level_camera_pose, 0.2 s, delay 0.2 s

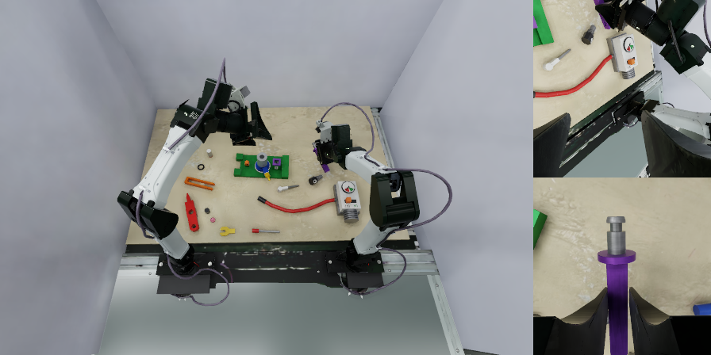R 220 880 582, -26 73 64, 93 0 38, 18. L -22 620 476, 71 61 36, 70 -67 -24, 69. Camera 966, -1 88 48, 100 1 0
R555720396474573564593500538018 L494655369571561536570433476069

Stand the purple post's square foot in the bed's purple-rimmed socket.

R543707394458561567587507549005 L496656370570560538571434475045
